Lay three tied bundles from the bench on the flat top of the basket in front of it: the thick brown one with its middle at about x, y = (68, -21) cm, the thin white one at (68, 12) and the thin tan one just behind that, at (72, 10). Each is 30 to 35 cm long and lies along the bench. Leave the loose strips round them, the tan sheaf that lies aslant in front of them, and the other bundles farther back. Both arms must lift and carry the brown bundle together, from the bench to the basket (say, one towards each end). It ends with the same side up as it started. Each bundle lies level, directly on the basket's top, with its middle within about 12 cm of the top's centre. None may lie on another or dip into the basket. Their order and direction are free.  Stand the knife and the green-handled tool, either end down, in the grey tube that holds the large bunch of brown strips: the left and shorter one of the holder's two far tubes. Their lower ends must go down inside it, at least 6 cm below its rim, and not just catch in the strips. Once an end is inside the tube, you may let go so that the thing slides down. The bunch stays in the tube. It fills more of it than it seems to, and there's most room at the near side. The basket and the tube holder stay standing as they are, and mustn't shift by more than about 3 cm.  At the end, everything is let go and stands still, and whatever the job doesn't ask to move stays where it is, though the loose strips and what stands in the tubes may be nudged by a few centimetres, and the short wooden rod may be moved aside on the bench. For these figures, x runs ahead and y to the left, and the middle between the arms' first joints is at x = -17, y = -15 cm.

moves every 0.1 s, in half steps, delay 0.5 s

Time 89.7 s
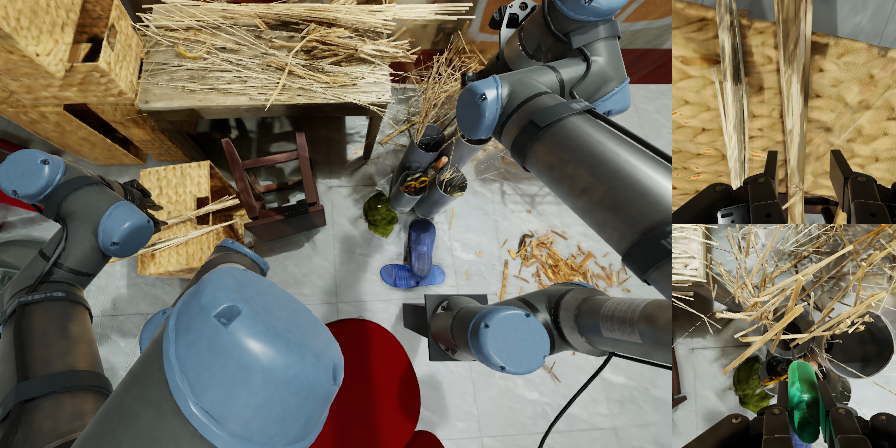C576 R585645360500597526600500500021 L395673295497600508466492594037

R500520500
R501518498
R501514498497500500490
R500514500
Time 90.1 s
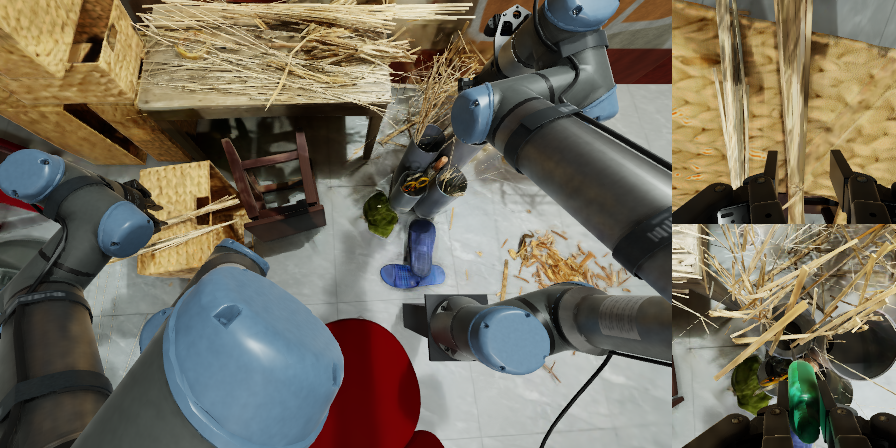C576 R585649361500597525600500500021 L395673295497600508466492594037

R500512500
R502512501
R501512498
R500512500
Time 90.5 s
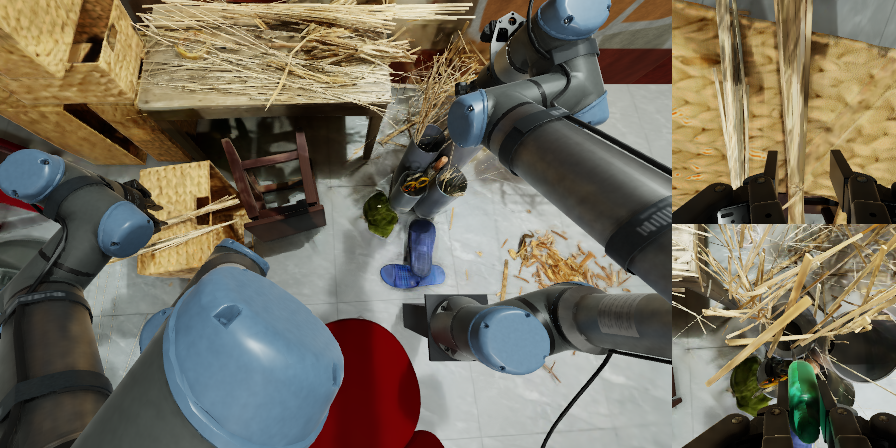C576 R585652361500597525600500500021 L395673295497600508466492594037

R500510500
R500510500
R501508498
R501508498
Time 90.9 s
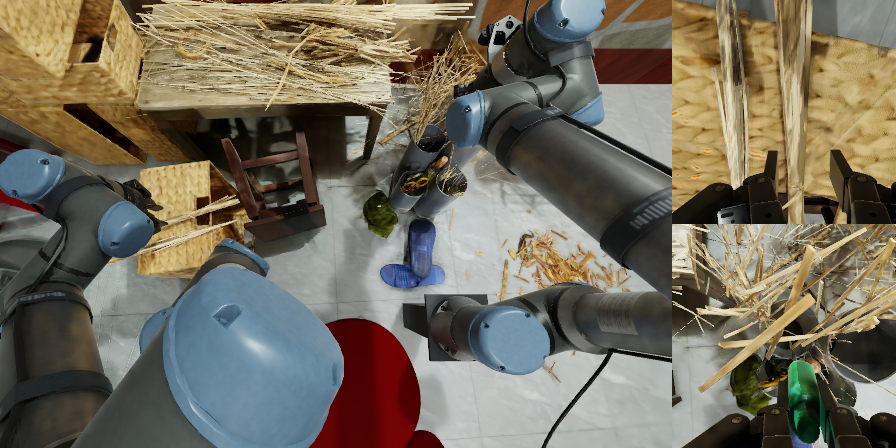C576 R585654361500597524600500500021 L395673295497600508466492594037

R500508500
R500508500
R501508498
R501506498
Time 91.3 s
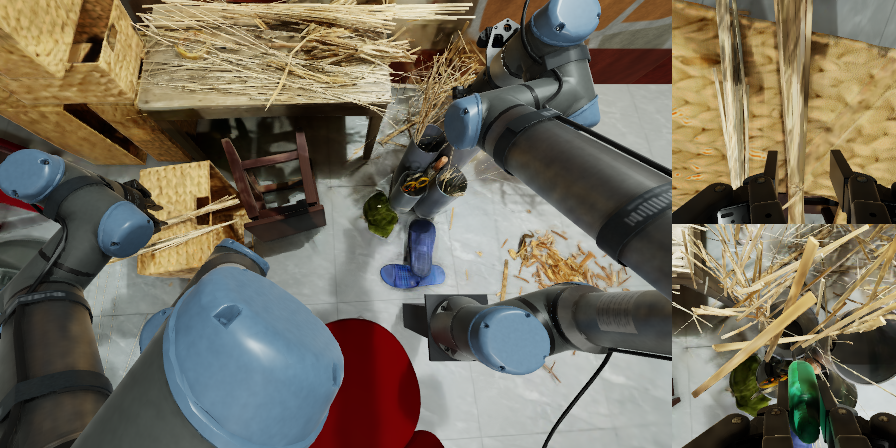C576 R585656361500597524600500500021 L395673295497600508466492594037

R501506498
R500506500
R500508500
R500508500
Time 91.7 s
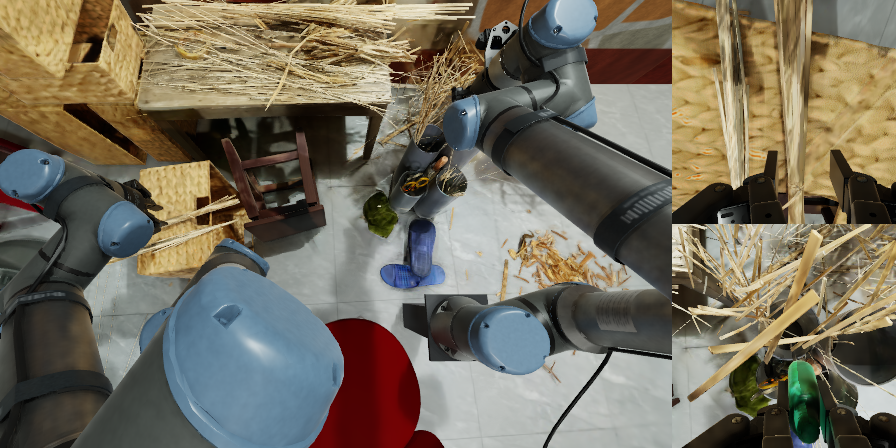C576 R585657361500597524600500500021 L395673295497600508466492594037

R501508498
R501506498
R501504498
hold
